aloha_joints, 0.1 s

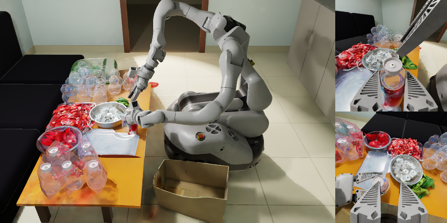R joints 64 -16 -125 -110 162 4 -58, 553 27 512, 49 1 -87, 10 -99 5, 67. L joints 31 40 24 -85 -18 16 -59, 569 70 421, 30 -81 -50, -94 -35 0, 85. Camera 482 1571 1470, -8 -82 -56, -99 10 0
[0.544, 0.703, 0.415, -1.486, -0.321, 0.276, -1.023, 0.71, 1.116, -0.287, -2.181, -1.921, 2.832, 0.074, -1.007, 0.56]

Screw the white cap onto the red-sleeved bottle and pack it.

[0.681, 0.810, 0.291, -1.600, -0.395, 0.295, -0.996, 0.38, 1.188, -0.469, -2.365, -2.248, 2.564, 0.339, -0.979, 0.57]
